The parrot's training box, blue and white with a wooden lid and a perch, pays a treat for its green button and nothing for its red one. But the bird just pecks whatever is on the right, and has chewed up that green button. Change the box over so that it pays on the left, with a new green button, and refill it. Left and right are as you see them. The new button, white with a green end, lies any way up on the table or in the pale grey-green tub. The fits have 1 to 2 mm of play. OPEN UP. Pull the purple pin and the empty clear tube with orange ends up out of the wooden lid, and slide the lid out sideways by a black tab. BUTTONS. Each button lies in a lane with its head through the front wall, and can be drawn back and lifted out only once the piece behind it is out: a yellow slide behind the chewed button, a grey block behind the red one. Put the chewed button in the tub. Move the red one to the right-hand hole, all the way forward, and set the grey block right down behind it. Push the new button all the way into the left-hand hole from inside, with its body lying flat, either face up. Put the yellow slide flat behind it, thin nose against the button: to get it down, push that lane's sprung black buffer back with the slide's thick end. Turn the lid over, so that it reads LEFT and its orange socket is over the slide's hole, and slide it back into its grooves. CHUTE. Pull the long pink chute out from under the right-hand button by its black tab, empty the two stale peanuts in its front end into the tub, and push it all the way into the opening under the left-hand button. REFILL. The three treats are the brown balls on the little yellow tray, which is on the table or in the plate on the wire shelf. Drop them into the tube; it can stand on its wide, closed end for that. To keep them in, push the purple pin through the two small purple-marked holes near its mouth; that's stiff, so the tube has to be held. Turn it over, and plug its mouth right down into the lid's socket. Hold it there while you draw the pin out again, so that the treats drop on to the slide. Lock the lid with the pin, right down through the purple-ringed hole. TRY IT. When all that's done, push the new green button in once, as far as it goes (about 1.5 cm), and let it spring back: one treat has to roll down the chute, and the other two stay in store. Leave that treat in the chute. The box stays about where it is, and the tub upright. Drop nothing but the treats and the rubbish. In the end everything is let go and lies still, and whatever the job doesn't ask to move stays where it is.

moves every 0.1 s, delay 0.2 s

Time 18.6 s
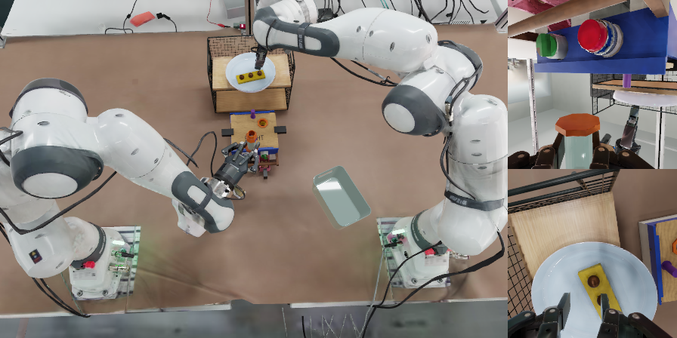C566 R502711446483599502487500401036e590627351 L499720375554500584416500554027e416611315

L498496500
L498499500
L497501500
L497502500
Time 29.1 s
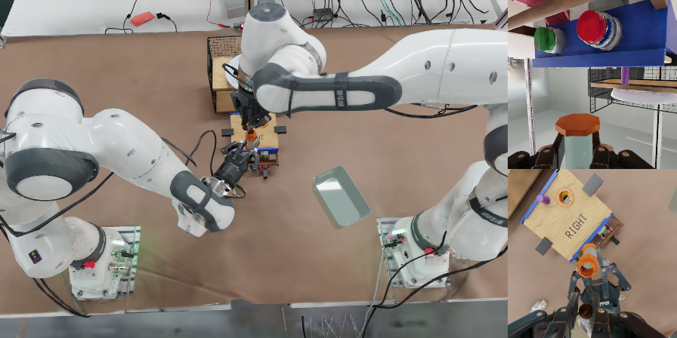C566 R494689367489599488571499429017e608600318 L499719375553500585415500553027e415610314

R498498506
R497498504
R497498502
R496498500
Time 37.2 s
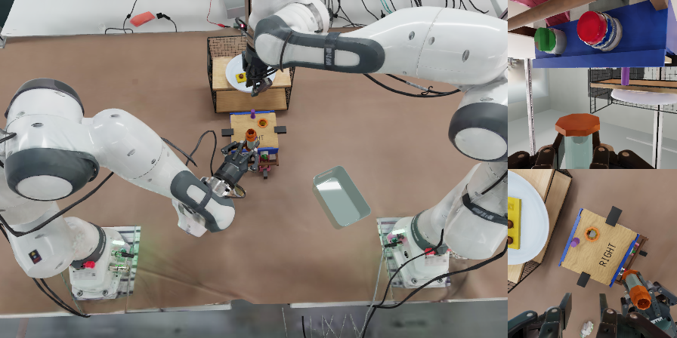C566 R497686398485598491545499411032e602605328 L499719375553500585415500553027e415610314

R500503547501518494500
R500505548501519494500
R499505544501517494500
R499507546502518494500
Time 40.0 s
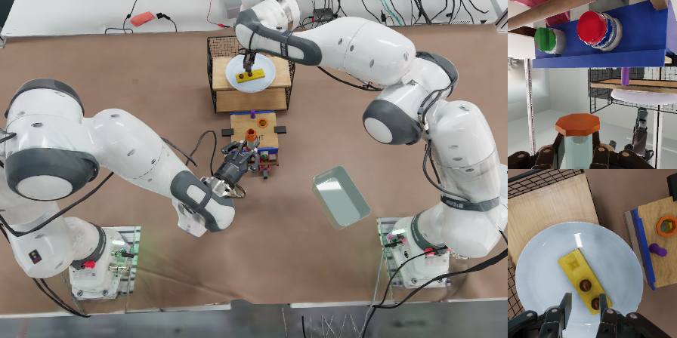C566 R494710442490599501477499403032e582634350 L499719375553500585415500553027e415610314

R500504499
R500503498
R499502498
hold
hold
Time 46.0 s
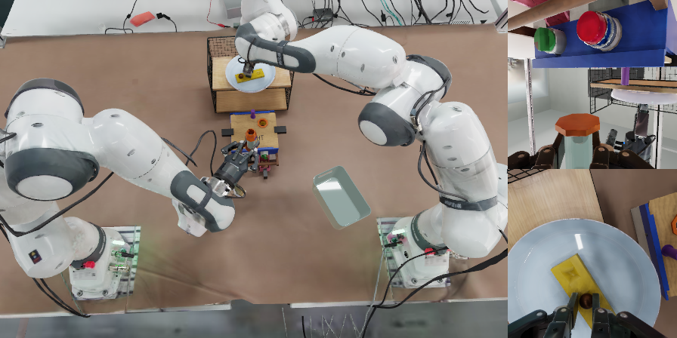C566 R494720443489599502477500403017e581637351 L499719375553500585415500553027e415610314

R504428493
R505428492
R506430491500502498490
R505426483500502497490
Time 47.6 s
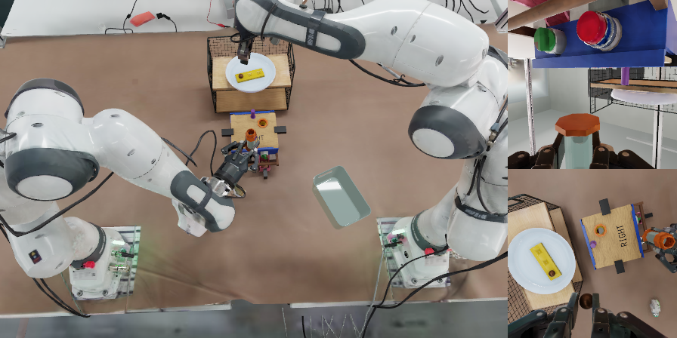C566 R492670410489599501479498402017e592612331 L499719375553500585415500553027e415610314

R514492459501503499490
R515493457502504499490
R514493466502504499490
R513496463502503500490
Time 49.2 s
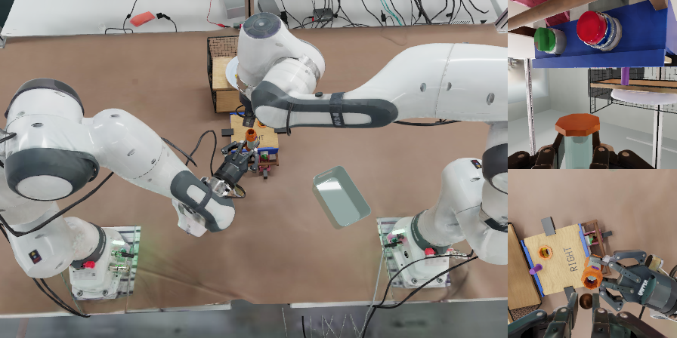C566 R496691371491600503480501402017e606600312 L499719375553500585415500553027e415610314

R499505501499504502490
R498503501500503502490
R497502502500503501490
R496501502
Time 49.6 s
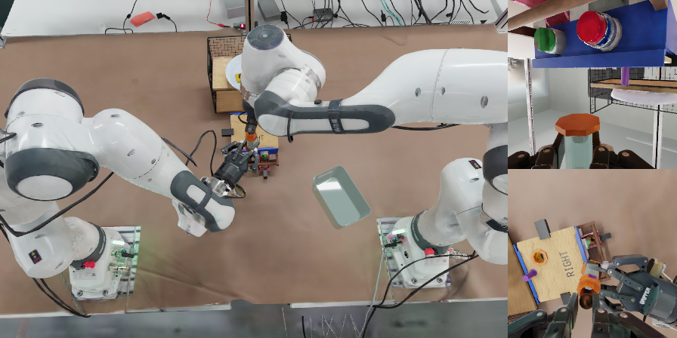C566 R498696370491600502479500402017e606600311 L499719375553500585415500553027e415610314

R496501503
R495501503
R495501504e491503491
R495500504e491503490
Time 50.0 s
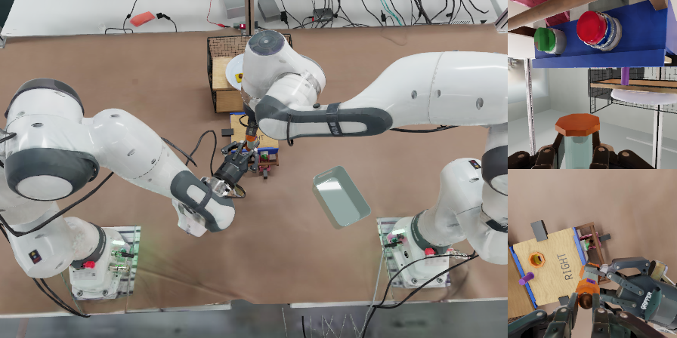C566 R498699370491600502478500402017e605600311 L499719375553500585415500553027e415610314

R495497504
R495496504
R496496504
R497496504
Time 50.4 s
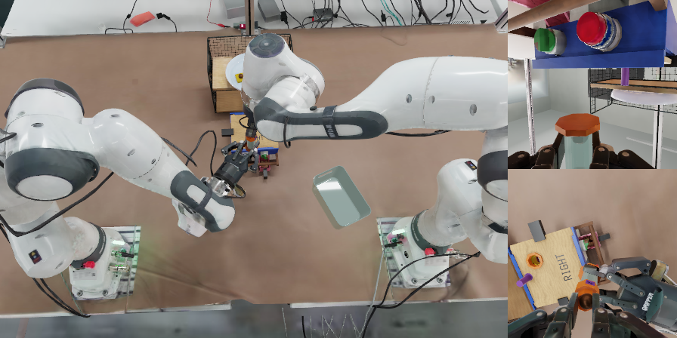C566 R498701370490600502477500403017e604600309 L499719375553500585415500553027e415610314

R497495504
R497495504
R497495503
R497495503
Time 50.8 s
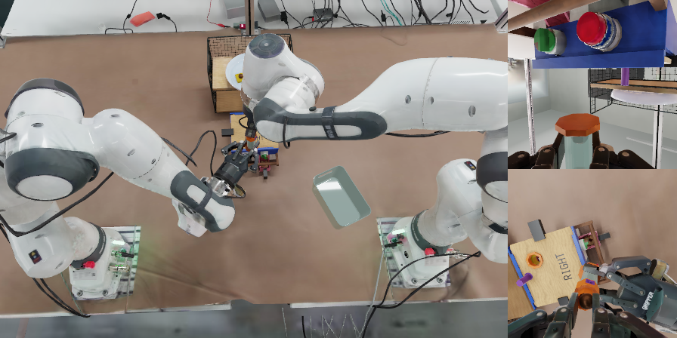C566 R497701370490599502477500403017e604600309 L499719375553500585415500553027e415610314

R497495503
R497495502
R498496501
R499497500
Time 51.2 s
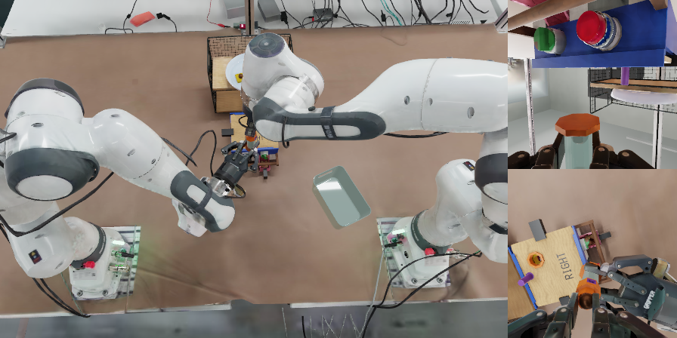C566 R497700371490599502476500403017e603600309 L499719375553500585415500553027e415610314

hold
R502499499
R502500499
hold
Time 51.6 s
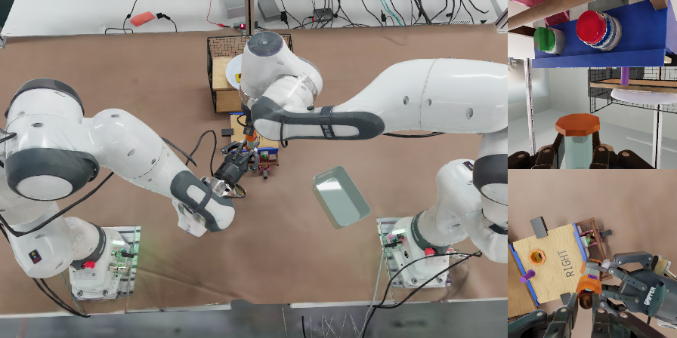C566 R496700371490599503476500403017e603601308 L499719375553500585415500553027e415610314

hold
hold
hold
R500500500500500500515
R500500500500500500515
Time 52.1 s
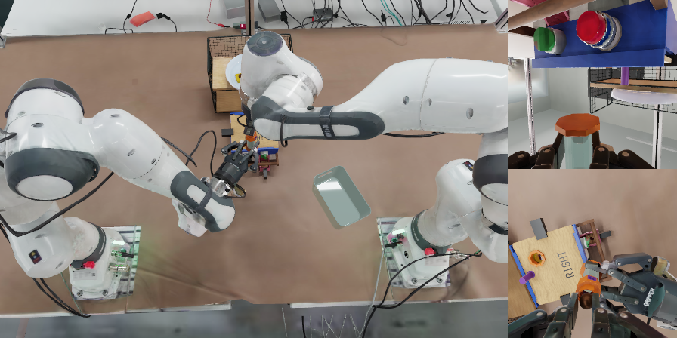C566 R497700371490599503476500403017e603601308 L499719375553500585415500553027e415610314

R500500500500500500515
R500500500500500500509
hold
hold
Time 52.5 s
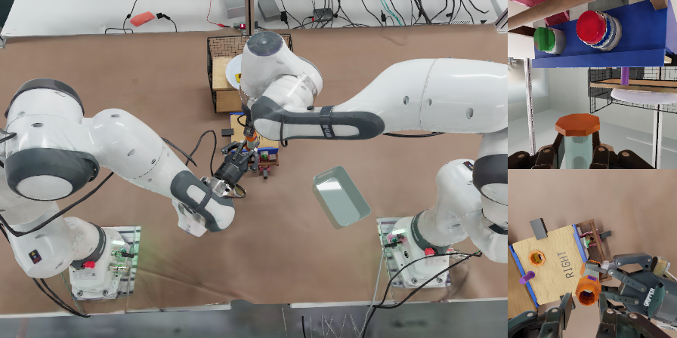C566 R497700371490599503476500403032e603601308 L499719375553500585415500553027e415610314

hold
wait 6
R500478502
R500457505
R498455520
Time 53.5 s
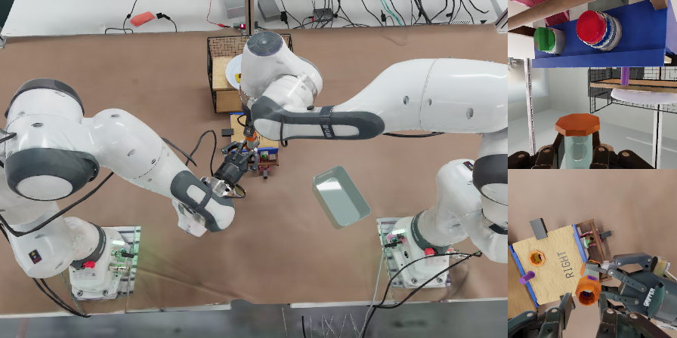C566 R497699371490599502476500403032e603601308 L499719375553500585415500553027e415610314

R499461533501500501500
R500473541
R498487547501500501500
R495497550
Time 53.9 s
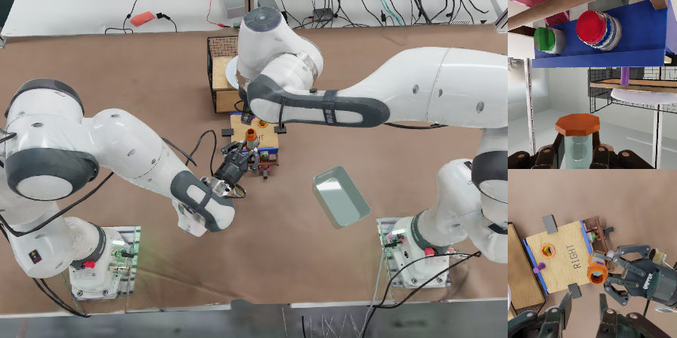C566 R495688376489599502476499403032e602601309 L499719375553500585415500553027e415610314

R492503551502500500500
R490506552e456525506
R489505552e456527510
R489503552503500499500
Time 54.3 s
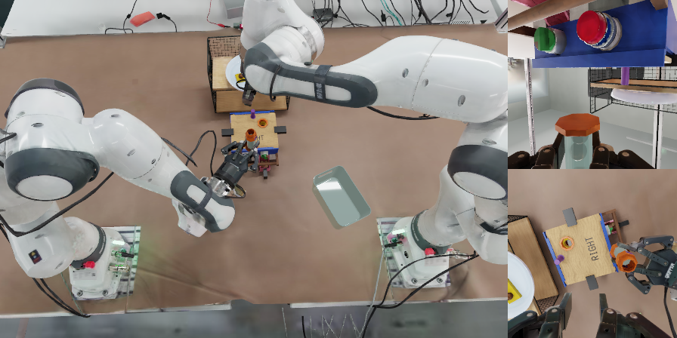C566 R495685389487599501476498403032e597604312 L499719375553500585415500553027e415610314

R489502554503500499500
R490501554
R491501553502500500500
R491502553
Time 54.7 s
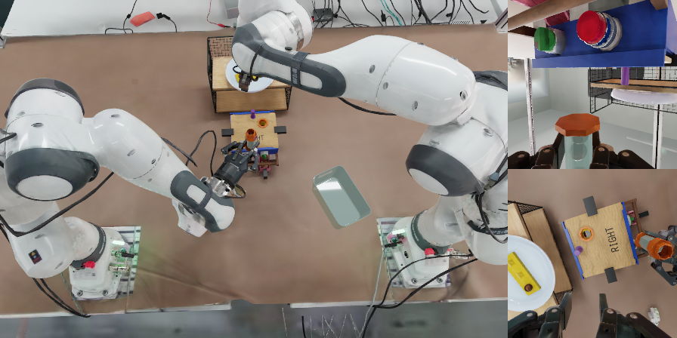C566 R492686404486599502477499403032e586611316 L499719375553500585415500553027e415610314

R491503553502501501500
R490504553
R490508552
R490512552502500501500
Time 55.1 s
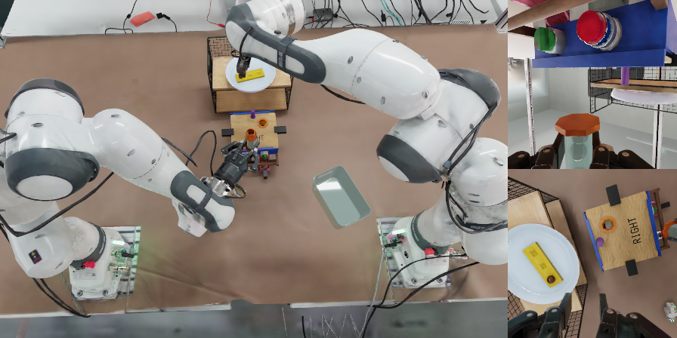C566 R490687418485599502476499403032e580619325 L499719375553500585415500553027e415610314

R490515551
R491526543
R492532534
R493534525
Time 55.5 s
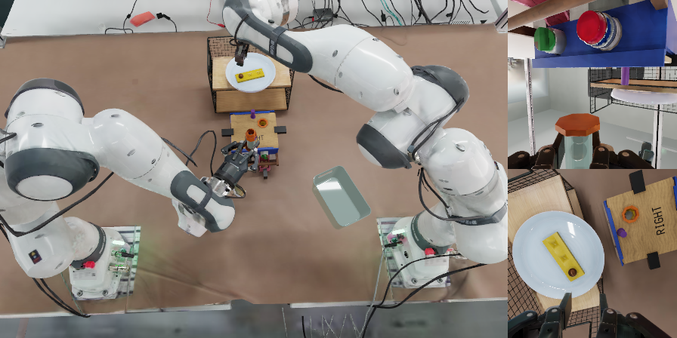C566 R488691432484599502476499403032e576629335 L499719375553500585415500553027e415610314

R493525517502500501500
R494519513
R495513511503501503500
R496511509502501503500
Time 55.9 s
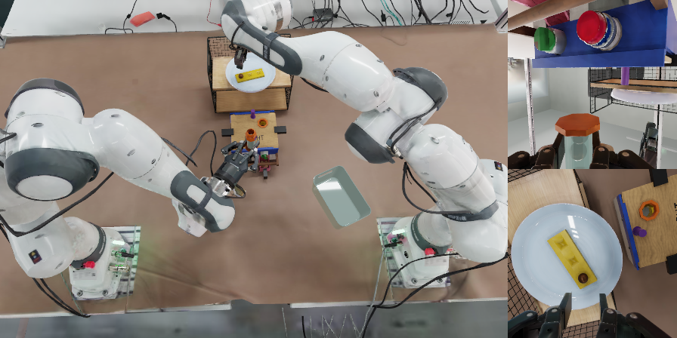C566 R487702438486599502477498403032e573638342 L499719375553500585415500553027e415610314

R498511508502501502500
R499511508
R500510508
R499509507502501502500
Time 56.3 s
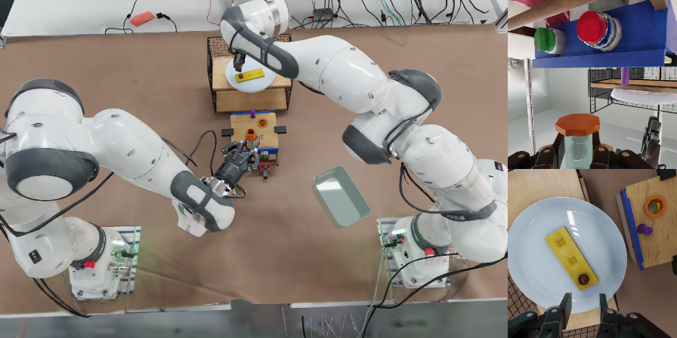C566 R486706439485599502477499403032e572640342 L499719375553500585415500553027e415610314

R500509507502501503500
R500509507502501503500
R501506506502501502500
R501503505
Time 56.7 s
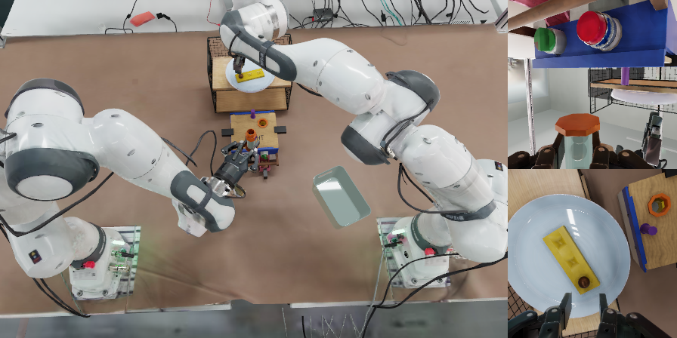C566 R486709439485599502477499403032e572641342 L499719375553500585415500553027e415610314

R500501505
R500500505
R500500505
R501500504
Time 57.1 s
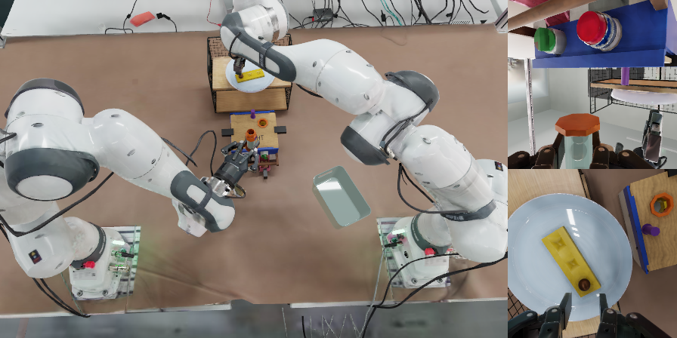C566 R486711439485599503477499403032e572641342 L499719375553500585415500553027e415610314

hold
R501499499
R500497497
R500497497
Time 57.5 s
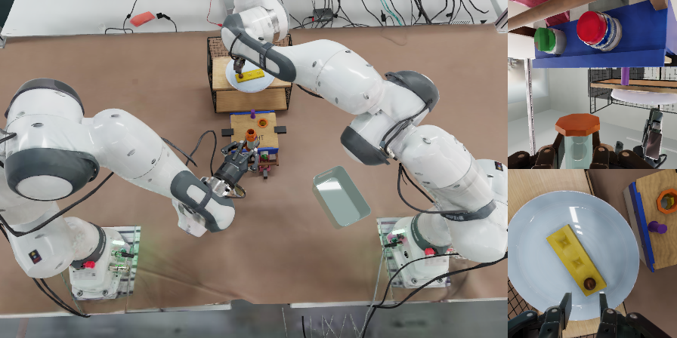C566 R486711441484599505476501403032e572641342 L499719375553500585415500553027e415610314

R500496497
R501497497
R501498498
R501499499
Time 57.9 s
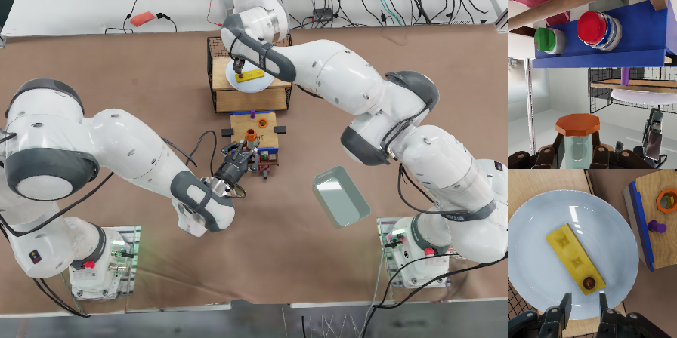C566 R485711441484599505476501403032e572641342 L499719375553500585415500553027e415610314

hold
hold
hold
R500507500
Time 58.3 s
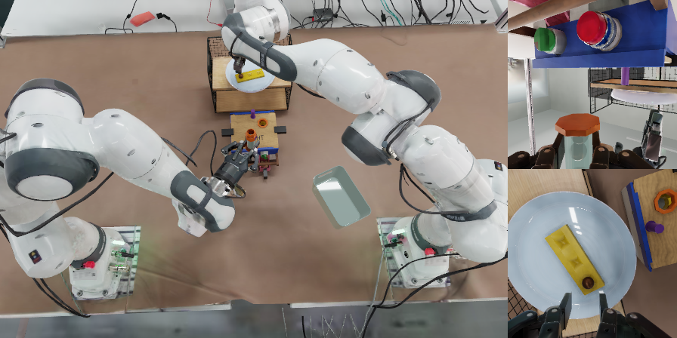C566 R486710440483599504476500403032e572640342 L499719375553500585415500553027e415610314

R500513500
R500518501
R499519502
R499517503
R498512503
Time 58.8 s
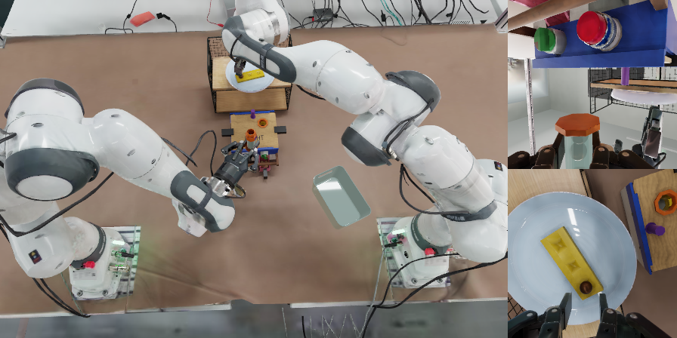C566 R486713440484599503476499403032e572640341 L499719375553500585415500553027e415610314

R498511504
R497511505501499500500
R497512505
R497514506
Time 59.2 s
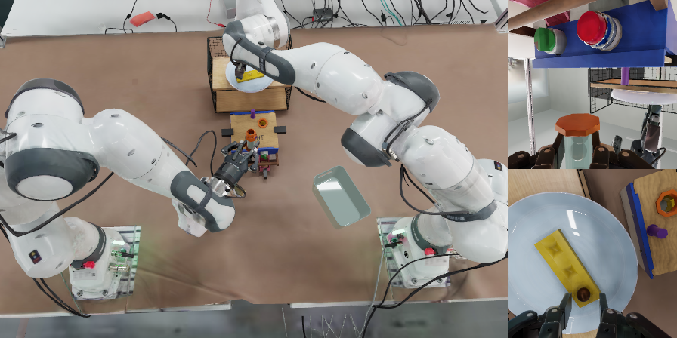C566 R486717439484599503477499403032e571640341 L499719375553500585415500553027e415610314

R497513507
R497511507
R497508507
R497506507
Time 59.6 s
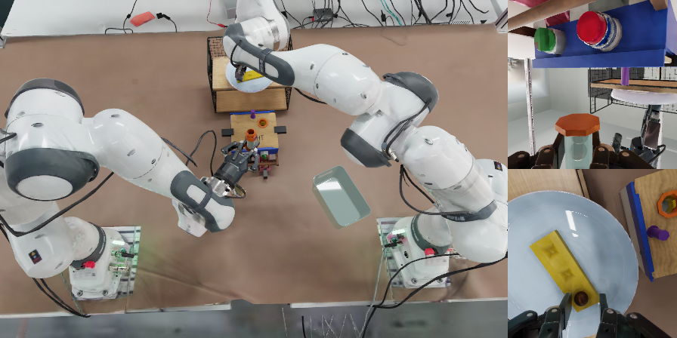C566 R486719439483599502477498403032e571640341 L499719375553500585415500553027e415610314

R497505507
R497504507
R498504507
R498503506501500500468
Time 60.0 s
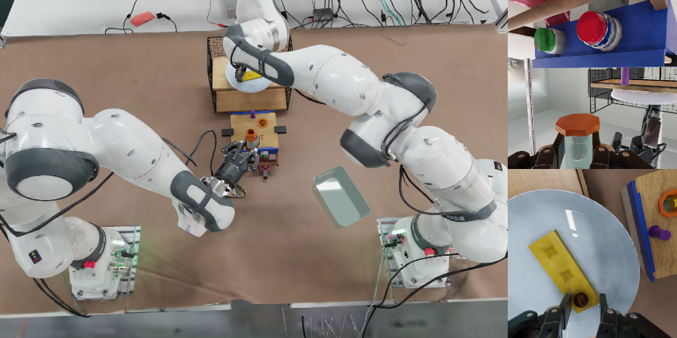C566 R486719439483599503477499403032e571641341 L499719375553500585415500553027e415610314

R499501506501500500468
R499499505501500500469
R500500504501500499483
R500500502500500499484
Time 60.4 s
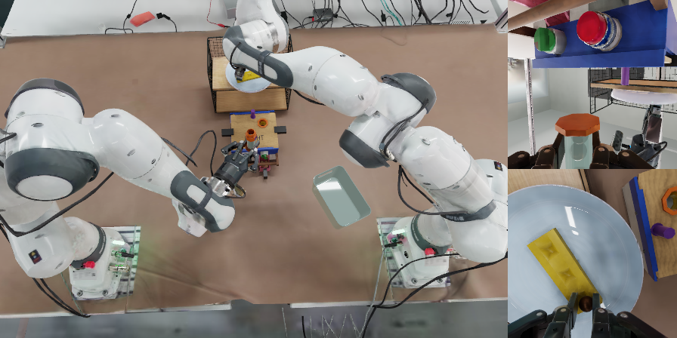C566 R486720440483598503477499403017e571642341 L499719375553500585415500553027e415610314

R500500501500500500484
hold
R501500498
R502500498
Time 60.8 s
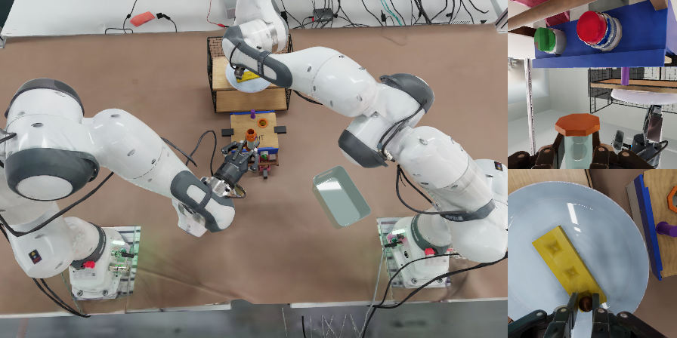C566 R485720441483598504477500403017e570643342 L499719375553500585415500553027e415610314

R501500498
R501500498
R501500498
R501500498
R501500498
R501500498
R501500498
R502500498
R501500498
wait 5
R501477498
R501454498
R501432495
R499417494
R500413492
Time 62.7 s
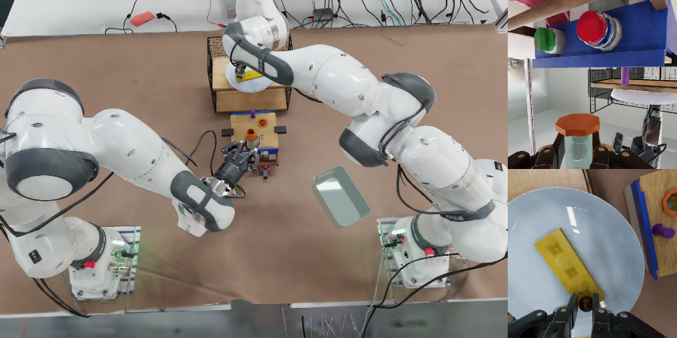C566 R486716440483599503478499403017e571641342 L499719375553500585415500553027e415610314

R501416492
R503423486502501498490
R504428481503502498490
R506440467503502498490
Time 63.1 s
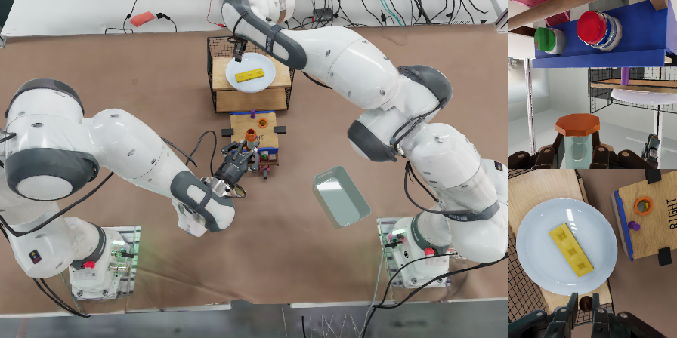C566 R486691436482598501479497402017e575635341 L499719375553500585415500553027e415610314

R507449454503502498490
R508464446
R510478442
R512487444e530449451
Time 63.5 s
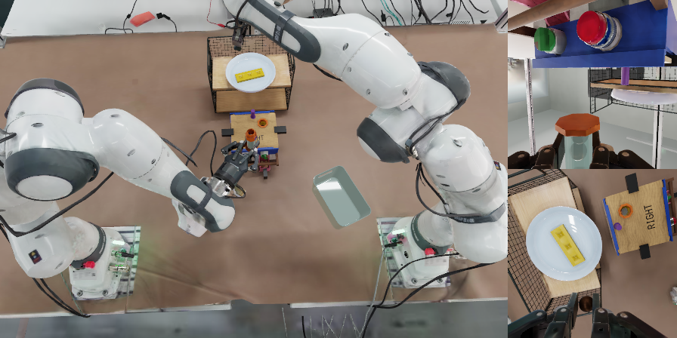C566 R487673427483598503478499402017e578627336 L499719375553500585415500553027e415610314

R510495462e527462466
R510498463
R508499461
R507498455
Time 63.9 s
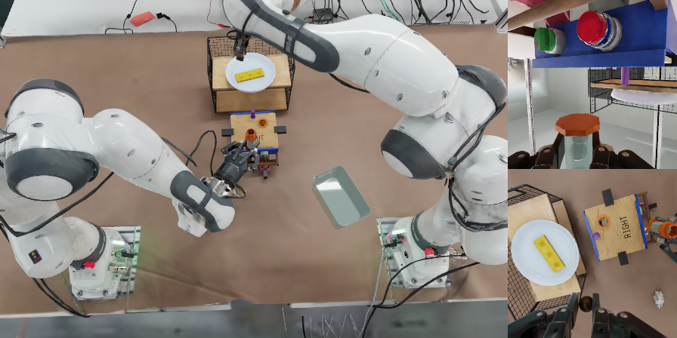C566 R490668412485599503478499403017e583616323 L499719375553500585415500553027e415610314

R504497463
R505497461502500503490
R507498461502500503490
R508499457502500502490
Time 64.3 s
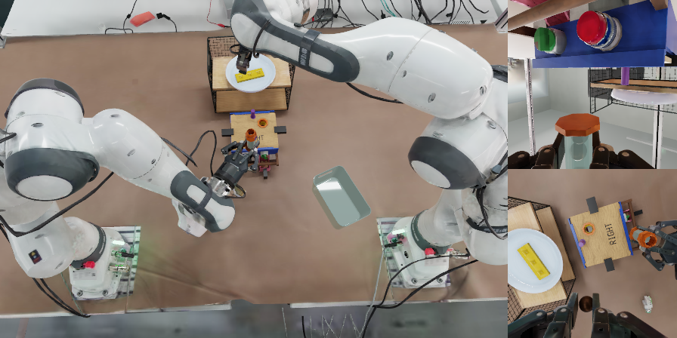C566 R491669401486599502477499403017e590609317 L499719375553500585415500553027e415610314

R506497465502500503490
R505500464502500503490
R505503464503501503490
R506507460503501503490
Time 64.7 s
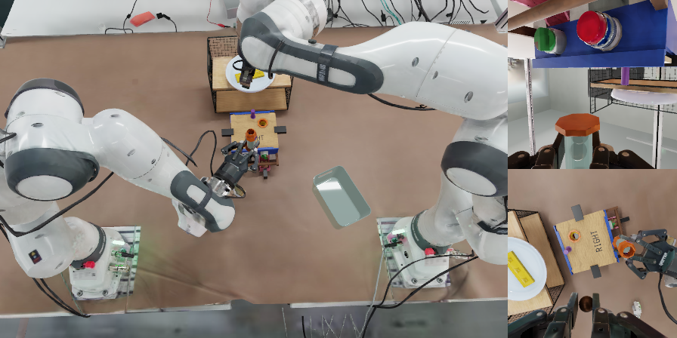C566 R494671390486599501478498403017e598603313 L499719375553500585415500553027e415610314

R503503468503500504490
R501511472502499504490
R501518477502499505490
R501526478503500504490
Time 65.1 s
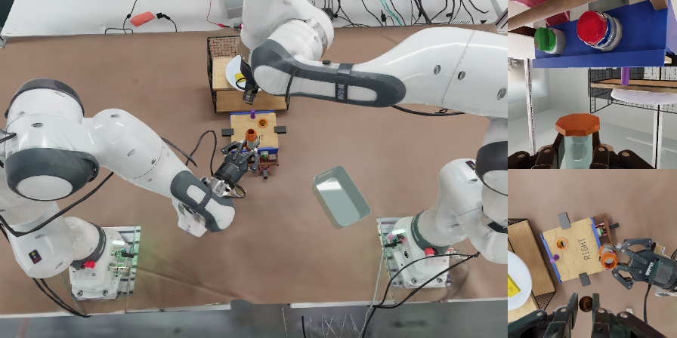C566 R496675379487599502477499403017e606600311 L499719375553500585415500553027e415610314

R499532481503500504490
R497531483503500504490
R496526488503500504490
R496512494503500504490
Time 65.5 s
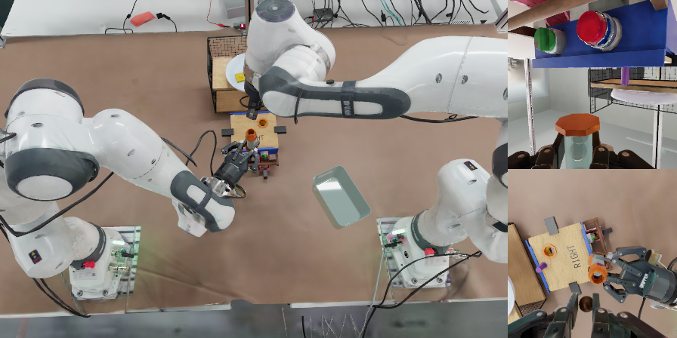C566 R498686373487599501477498403017e609598311 L499719375553500585415500553027e415610314

R494507497503500504490
R492504499504500505490
R491504499504500505490
R491503499503500504490e499500494
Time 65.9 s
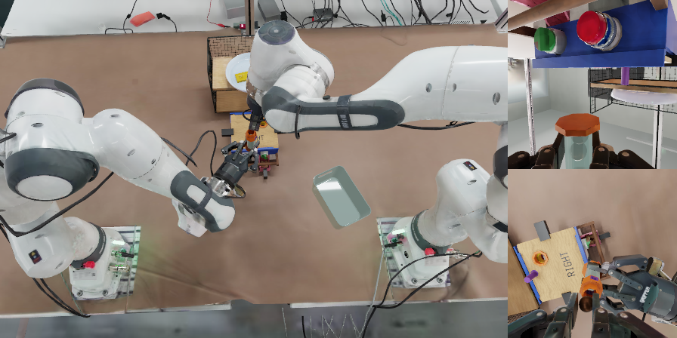C566 R499695371487599501477498403017e609598311 L499719375553500585415500553027e415610314

R491501499503500504490e497500493
R489500501503500504490
R487501503503499504490
R487503505504499504490
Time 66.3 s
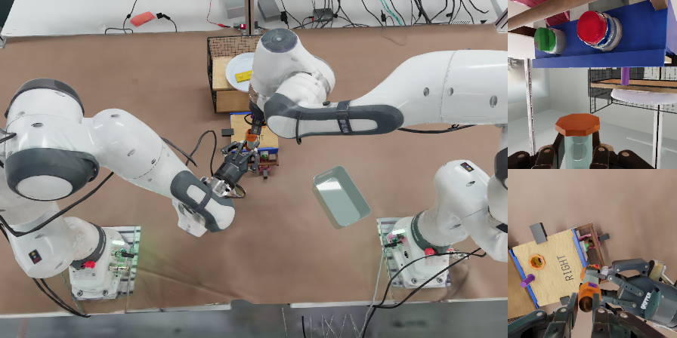C566 R500698370487599501476498403017e609598310 L499719375553500585415500553027e415610314

R487504508504499503490
R487503508504499503490
R487500507504499503490
R487497508504499503490
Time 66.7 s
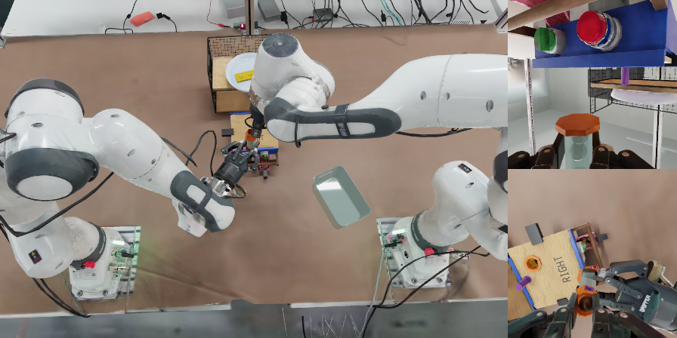C566 R500700369486599501476497403017e608598309 L499719375553500585415500553027e415610314

R487495508504499504490
R488494508504499504490
R488493507504498504490
R488493507504498504490
